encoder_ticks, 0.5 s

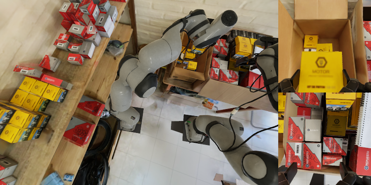R joints -1 -40 -12 -136 -7 105 -5, 370 -414 409, 17 -2 -99, -8 -100 0, 86. L joints -23 20 -26 -87 26 121 -48, 561 -181 355, 39 -7 -92, -15 -99 1, 81. Camera -48 129 1054, 25 11 -96, 15 -99 -7
2038,1590,1907,506,1968,3240,1989,86,1787,2271,1753,1058,2338,3428,1501,81

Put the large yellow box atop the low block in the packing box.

2038,1590,1907,506,1968,3240,1989,86,1769,2351,1777,1131,2384,3440,1498,81
